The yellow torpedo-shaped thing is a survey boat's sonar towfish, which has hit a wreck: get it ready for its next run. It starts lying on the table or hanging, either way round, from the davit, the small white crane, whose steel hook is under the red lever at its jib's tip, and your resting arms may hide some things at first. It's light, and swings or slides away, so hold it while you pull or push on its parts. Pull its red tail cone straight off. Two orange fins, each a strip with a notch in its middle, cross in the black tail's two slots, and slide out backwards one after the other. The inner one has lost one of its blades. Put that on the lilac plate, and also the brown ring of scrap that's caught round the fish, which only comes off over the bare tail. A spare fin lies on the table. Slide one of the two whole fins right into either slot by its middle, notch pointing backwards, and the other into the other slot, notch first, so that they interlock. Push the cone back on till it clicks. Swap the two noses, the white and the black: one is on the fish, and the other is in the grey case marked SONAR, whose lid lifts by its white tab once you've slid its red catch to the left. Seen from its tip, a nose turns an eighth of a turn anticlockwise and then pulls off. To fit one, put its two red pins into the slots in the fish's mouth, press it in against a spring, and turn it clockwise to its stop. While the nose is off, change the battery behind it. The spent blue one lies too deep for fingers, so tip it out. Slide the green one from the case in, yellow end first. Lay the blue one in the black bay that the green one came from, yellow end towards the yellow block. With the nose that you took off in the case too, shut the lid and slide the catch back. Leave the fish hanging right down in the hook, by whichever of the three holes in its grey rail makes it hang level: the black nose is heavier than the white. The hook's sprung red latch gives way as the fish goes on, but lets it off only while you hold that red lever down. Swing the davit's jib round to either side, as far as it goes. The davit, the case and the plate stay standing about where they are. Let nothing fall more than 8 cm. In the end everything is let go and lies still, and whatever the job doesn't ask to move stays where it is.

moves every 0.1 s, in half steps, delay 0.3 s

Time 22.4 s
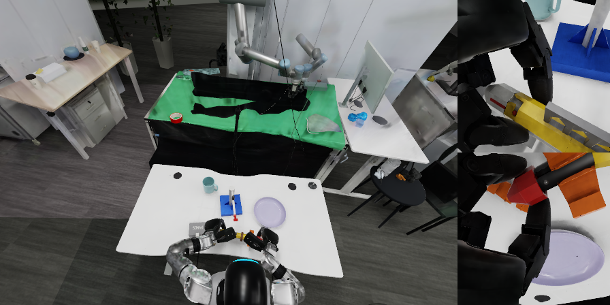C549 R550773337461592509519499598028e578743278 L503775345538592492483498401028e455723306

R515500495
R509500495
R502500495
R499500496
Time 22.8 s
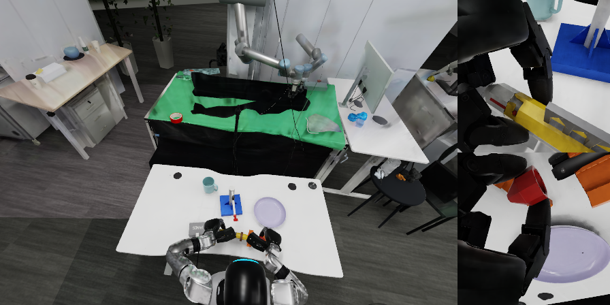C549 R552773337461591509519498598028e580742277 L503775345537593492484498401028e455723306

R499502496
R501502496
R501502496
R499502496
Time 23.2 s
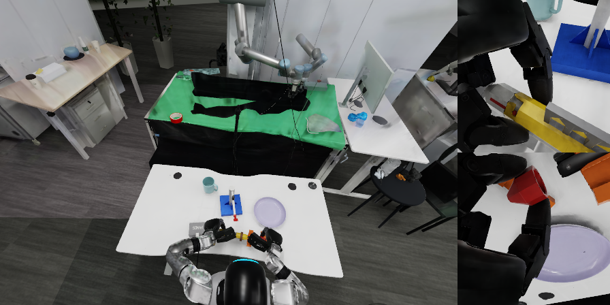C549 R553773337460591509519498598028e580742276 L503775345537592492484499401028e455723306

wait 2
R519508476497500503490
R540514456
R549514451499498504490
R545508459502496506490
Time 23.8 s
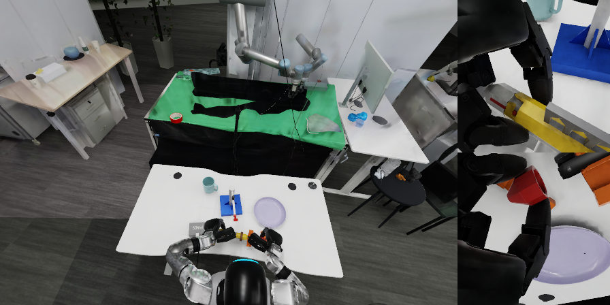C549 R554773336460591508519500598028e581741275 L503775345537592492484499401028e455723306

R543508464502496506490
R539510467502498506490
R529518479
R521524488501500504490
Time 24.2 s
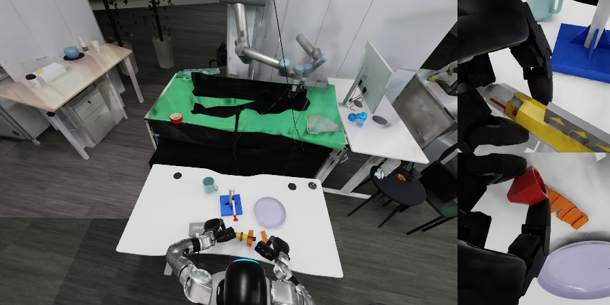C549 R562777326458590504518504598028e585738265 L503775345537592492484499401028e455723306

R516526492
R512522492
R508520493
R503520497
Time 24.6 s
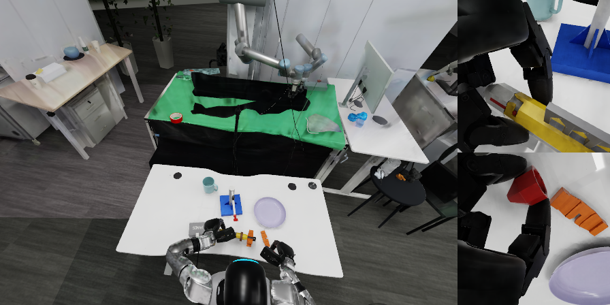C549 R566780322455589504517504598028e586736259 L503775345537592493484499401028e455723306

R503522497
R501522497
R501518497
R501516497
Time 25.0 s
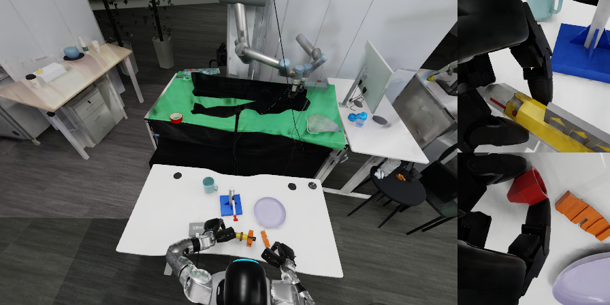C549 R567783322455589505517504598028e586736259 L503775345537592493484499401028e455723306

R501512497498500501528
R501508497498500501528
R501504497498500501522
R501504497498500501515
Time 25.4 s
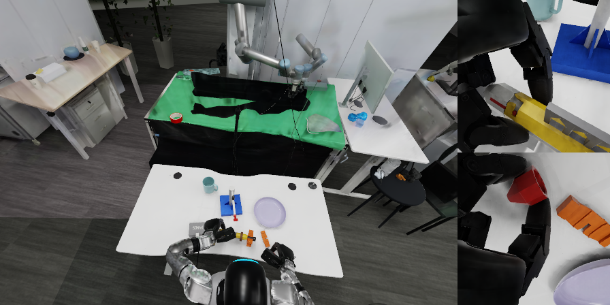C549 R567785321455589504517504598028e585737259 L503775345537592493484499401028e455723306

R501504497498500501511
R501504497498500501508
R501504497498500501507
R501502497500500500506
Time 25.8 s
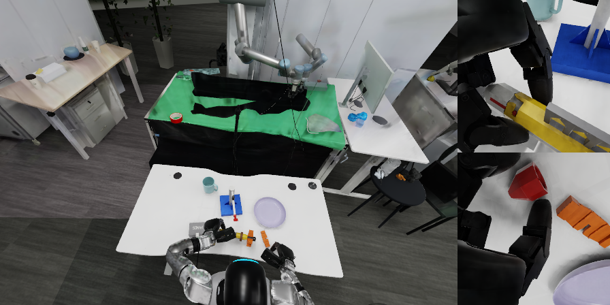C549 R567786322454589504517504598043e585737259 L503775345537592493484499401028e455723306

R499500498500500500505
R500500500500500500505
R500500500500500500505
R500500500500500500505
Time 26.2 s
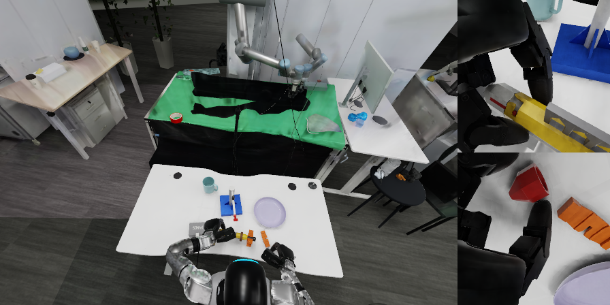C549 R567786321454589504517504598045e586737259 L503775345537592493484499401028e455722306

R504488499500500500505 L492494490487506505490
R506478498500500500505 L485486480475512509490
R506468500500500500505 L477482472466514512490
R507464502500502500505 L482482466463514511490
R508464516509490495505 L489492474473510507490
R506464530517478488505 L497498484484504503490
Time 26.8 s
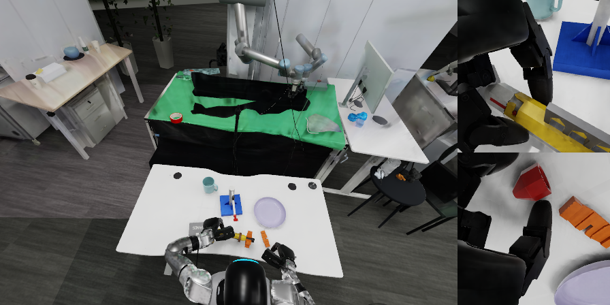C549 R568784321454589503516505599045e587735259 L500772344532593483479489403028e454719307

R502464537522468484505 L501502491494500500490
R501466538523464481500
R495468535521464482500
R493466534521464482500
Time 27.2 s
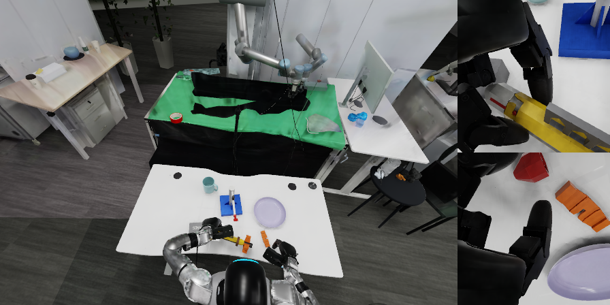C549 R569778324458590505509499600045e589733260 L498771341528592472475478406028e453716308

R488466534521464482500
R488466532521464480500
R483464531521464480500
R480464528521466480500
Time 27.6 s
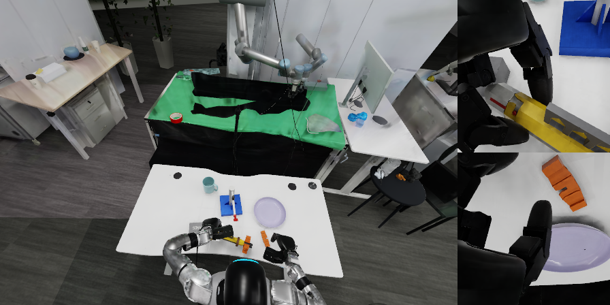C549 R567772330467594508483486598046e592730264 L498771340528591471475477406028e453716308

R475466526518466479500
R471466525518464479500
R466464523518464479500
R465466521517464477500
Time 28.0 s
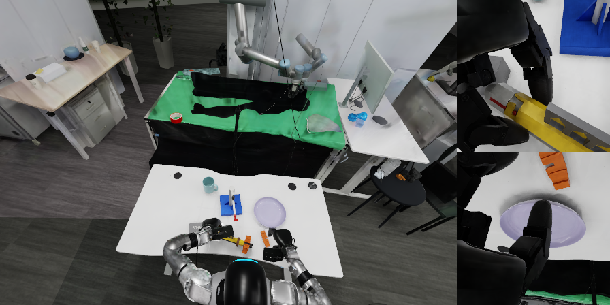C549 R564767334474596513464478591046e594728268 L498771340528591471475477406028e453716308

R462468518519464476500
R461470516519466474500
R457474511519466474500
R455474509519468474500
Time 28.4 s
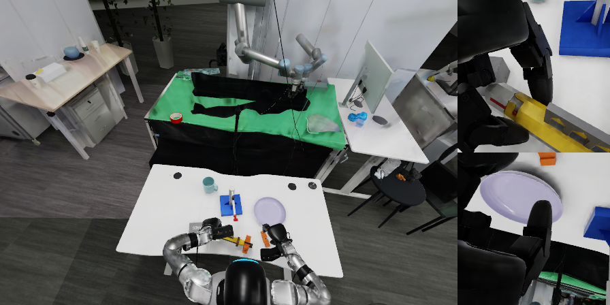C549 R557761338484597519440475576046e595727274 L499771340528591471475477406028e453715308

R451478506519468474500
R451482504519468474500
R451490500520470472496
R450496496522472471500
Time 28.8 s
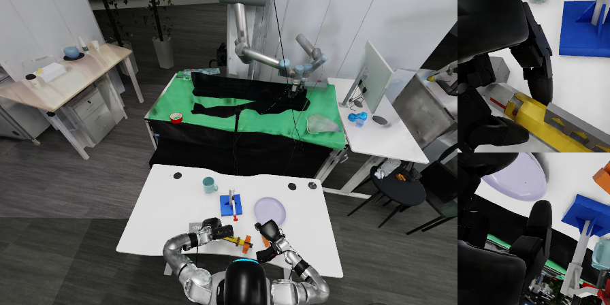C549 R550757338494596527422479559046e594726279 L499771340529591471475477406028e453715308

R452504489524474471500
R460508489522476473500
R471506491519482481500
R479506495516488486500
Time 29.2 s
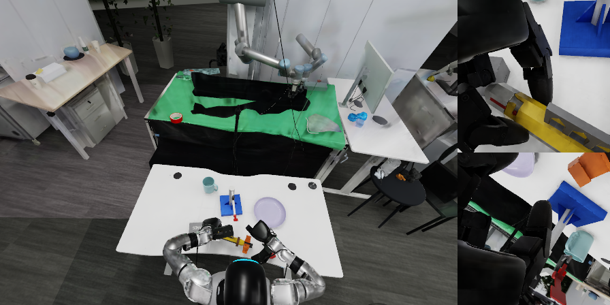C549 R541758337504593537410487542046e592728283 L499771340529591471475477406028e453715308

R483508493513492489500
R487508494512494492500
R490508495510494492500
R490506495510494492500
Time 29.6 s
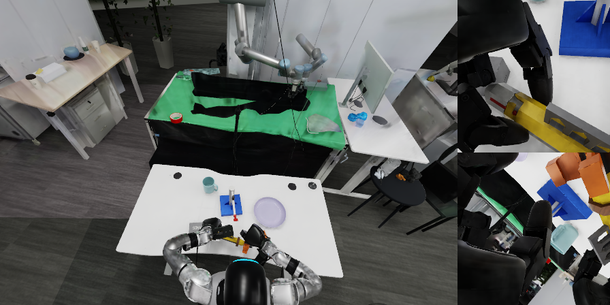C549 R537760335510588546406493533046e591730284 L499771340529591471475477406028e453715308

R488506496509494495500
R490508495509496495500
R491504499508496497500
R494500502
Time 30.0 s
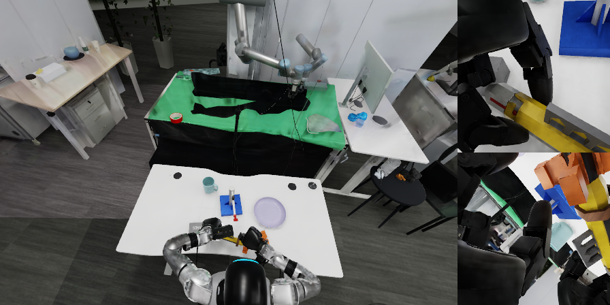C549 R536762333512586549405497530046e590731283 L499771340529591471475477406028e453715308

R498498505
R498496505
R499496504
R498496505
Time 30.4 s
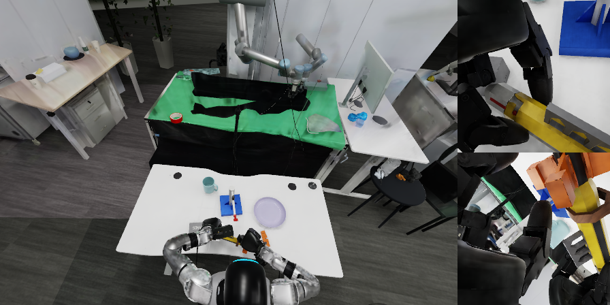C549 R535764332513584552404498527046e589732283 L499771340529591471475477406028e453715308

R499496504
R499496504
R499496503
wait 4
R501508508
R501514515503500501500
R501520516504500501500
R503520514
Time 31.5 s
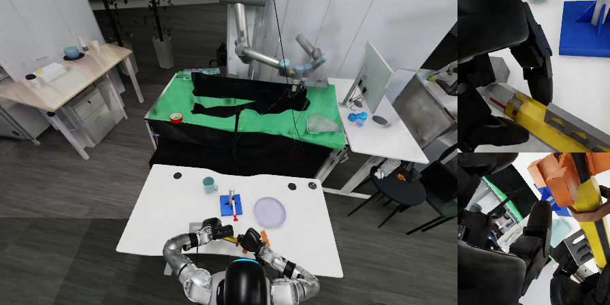C549 R535763333512584553404497527046e589732283 L499771340529591471475477406028e453715308

R501516508
R501514508501500502500
R501516508
R501516510
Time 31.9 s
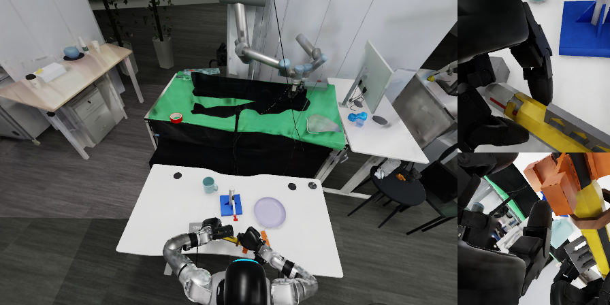C549 R535766335512583555404496528046e588734284 L499771340529591471475477406028e453715308

R500514506
R501510502500500500460
R500508500500500500460
R500504500500500500467
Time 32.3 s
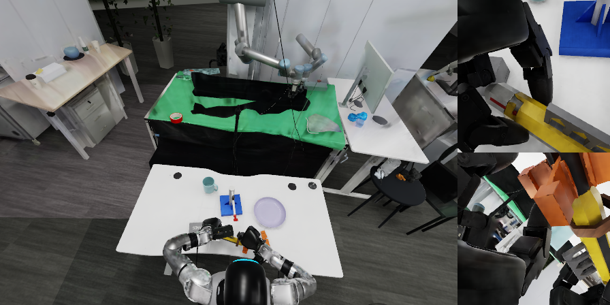C549 R535768337511583555404495528046e587734284 L499771340529591471475477406028e453715308

R499506498499498498481
R501504497499498498481
R501506497499498498481
R499504498
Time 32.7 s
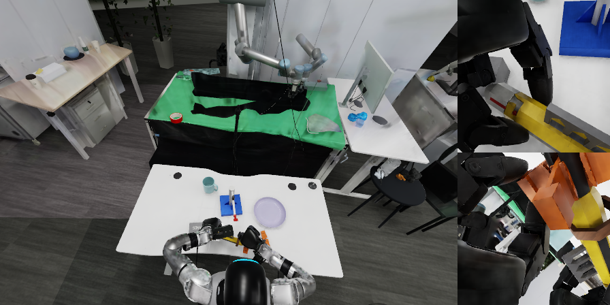C549 R535768338511582556404494528023e587735284 L499771340528591471476478406028e453715308

hold
hold
hold
hold
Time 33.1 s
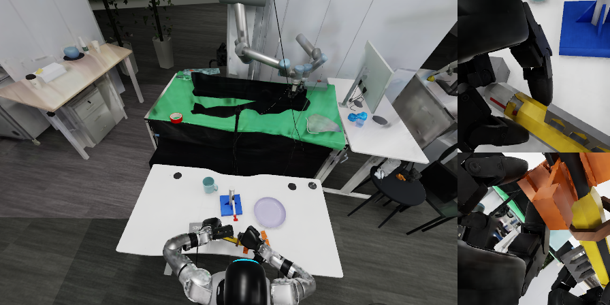C549 R535769338511582556404495528023e587735284 L499771340528591471476478406028e453716308

R509500497
R518500496
R533500491
R543502489
R545502491 L494500502
R534498494 L494500502
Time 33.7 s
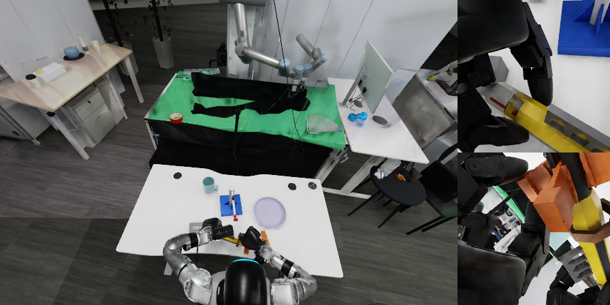C549 R537769337511582556404495526023e588733283 L499771340530591470475477406028e453716308

R524494496
R520494495
R516496497
R516496497
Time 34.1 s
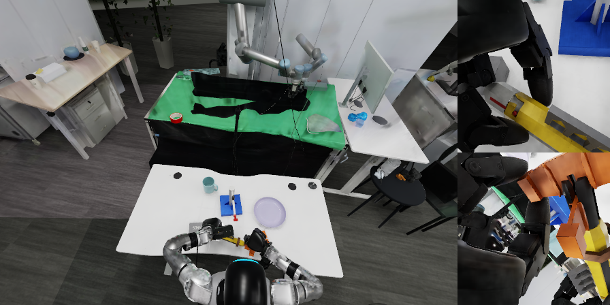C549 R544770335513582555404497527023e591730281 L499771340529591470475477406028e453715308

R516496497
R518496496
R510496499
R506496500
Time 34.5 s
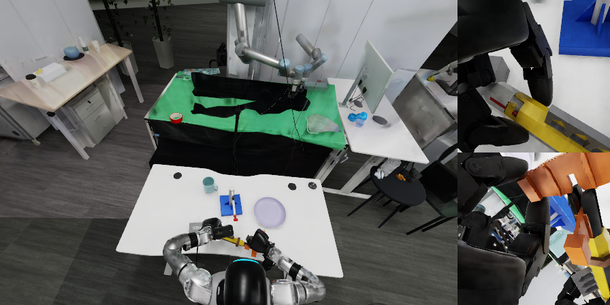C549 R547770334512582556404496527023e593729279 L499771340529591470475477406028e453715308

R503496501
R503498501
hold
hold
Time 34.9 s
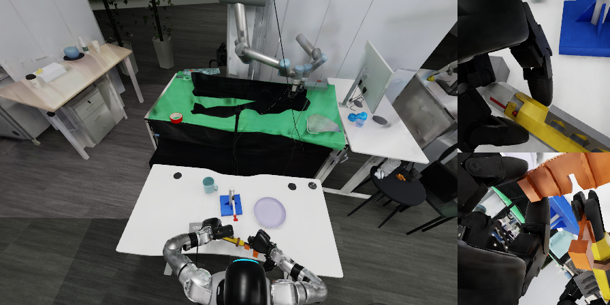C549 R548770334512582556404496527023e594728278 L499771340529591470476477406028e453715308

hold
hold
hold
hold
R531500498494510506490
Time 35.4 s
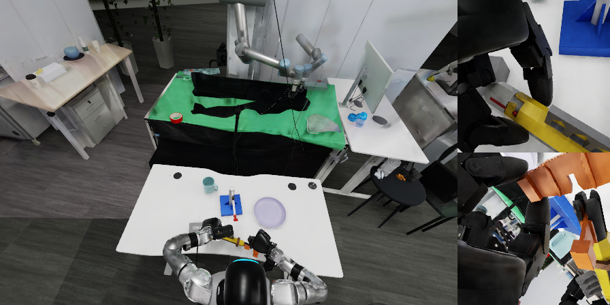C549 R548770334512582556404495527023e594727278 L499771340529591470476477406028e453715308

R561500493486518513490
R566498496486520515490
R568498500487522517490
R571502498485524518490
R571504498486522513490
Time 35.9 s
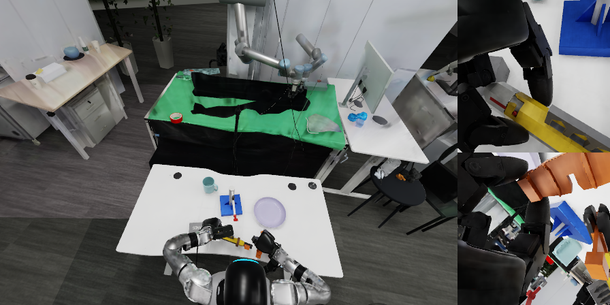C549 R554770333512585551406493533023e596725276 L499771340529591470476477406028e453715308

R572506500484524516490
R578508500484528516490
R570508499486524513490
R571510498485528512490
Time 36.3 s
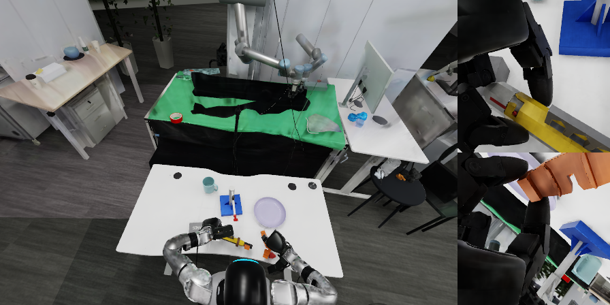C549 R566770332509590542412487546023e598720274 L499771340529591470476477406028e453715308

R576512499483530512490
R563510499486526509490
R561514500484526510490
R564518501482532510490
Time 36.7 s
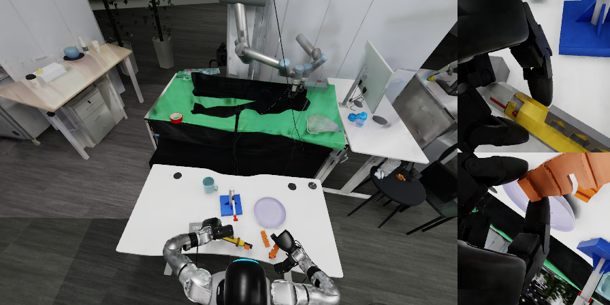C549 R577771332507594532421485560023e599717273 L499771340529591470476477406027e453715308

R570526501479538512490
R567532498477540512490
R556536497477540512490
R549540496476540510490
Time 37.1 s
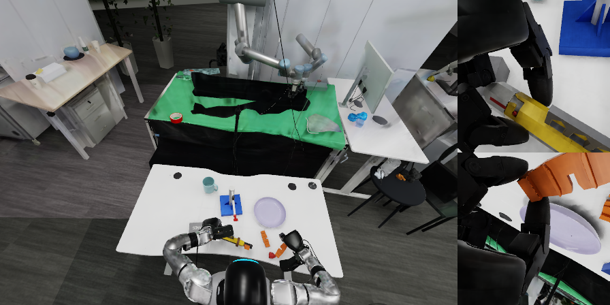C549 R587774332505597522433487573023e599717274 L499771340529591470476477406027e453715308

R534530494481528507490
R526528495482524504490
R520526497484522503490
R518530498484522503490
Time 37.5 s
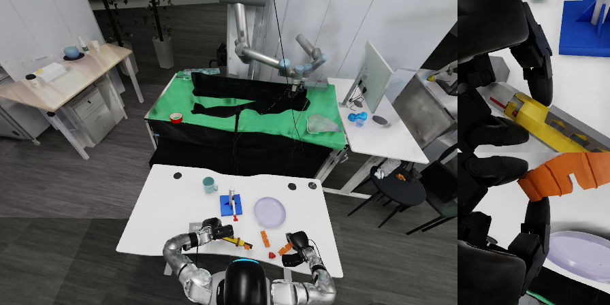C549 R594780332501600509451493587023e598721276 L499771340529591470476477406027e453715308

R518520498488518502490
R516518497492510501490
R511516496496506499490
R508518497
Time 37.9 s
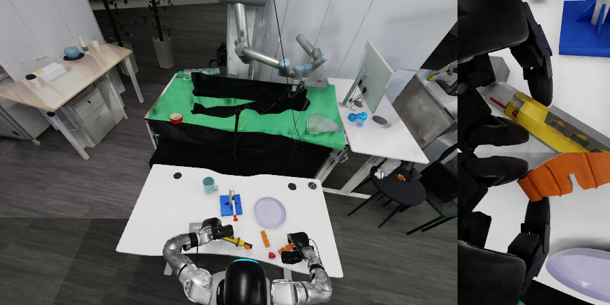C549 R596784333498600500462499592023e596724278 L499771340529591470476477406027e453715308

R508516497
R508514499
R510514499
R508508497499500496535
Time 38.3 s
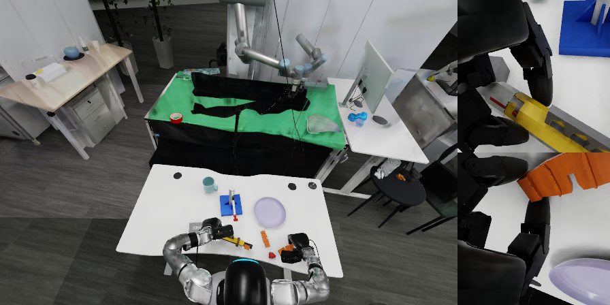C549 R597787332498600498465501594023e595726279 L499771340529591470476477406027e453715308

R508504497499500496535
R508502497499500496528
R510504492497500497519
R510506492495500498513
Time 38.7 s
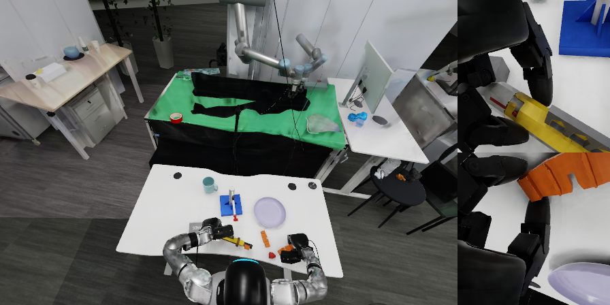C549 R596788333497600499465500594028e594727280 L499771340529591470476477406027e453715308

R509506490495500498510
R510506492495502498508
R506504494497502497507
R506504494497502497506
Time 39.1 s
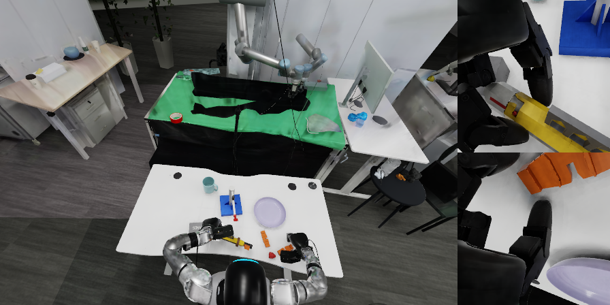C549 R596788334497600500464499593044e594727280 L499771340529591470476477406027e453715308

R506504494497502497506
R506504494497500499506
R506504494497500499506
R506504494497500499506
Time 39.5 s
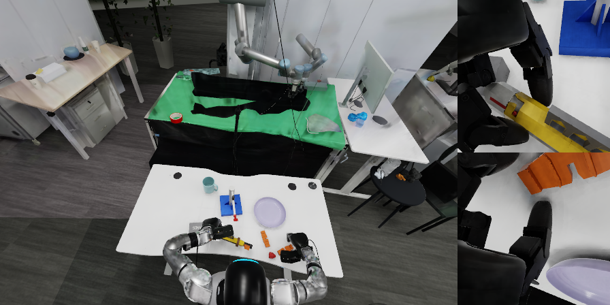C549 R596788334497600500464499593045e594727281 L499771340529591470476477406027e453715308

R504504494497502499506
R504504494497502497506
R504504494497502499506
R504504494497502499506
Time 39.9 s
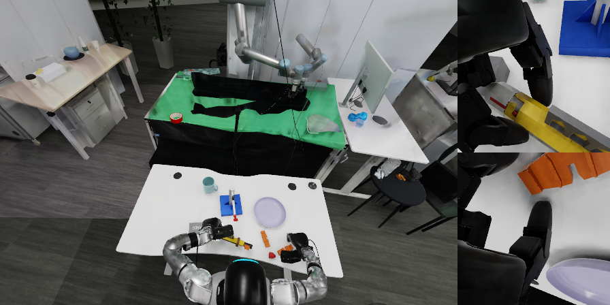C549 R596788333497600500464499593045e594727281 L499771340529591470476477406027e453715308

R504504494497500499506
R504504494497500499506
R504504494497500499506
R504504494499502498506
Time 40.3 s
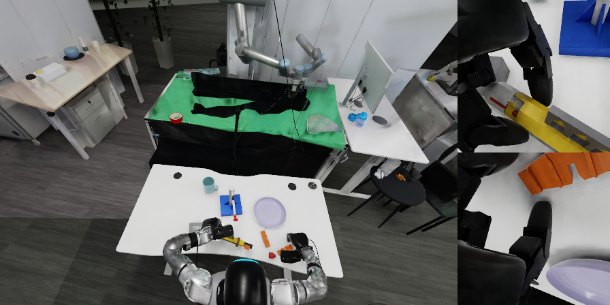C549 R596788333497600499464499593045e594727281 L499771340529591470476477406027e453715308

R504502494499502498506
R505490496499502498506 L501502502514502493490
R505480496497502499506 L503502503527504486490
R500468500500500500506 L505502502538506482490
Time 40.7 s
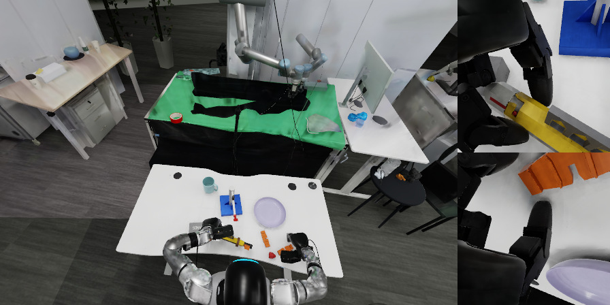C549 R596788333497600500464499593045e594726280 L499771340529591470476477406027e453716308

R493458509503500503505 L510498505541508479490
R466440512507484513505 L510498505543508479490
R446428508505470520505 L510498505543506479490
R424430506503462522505 L508500504538506482490
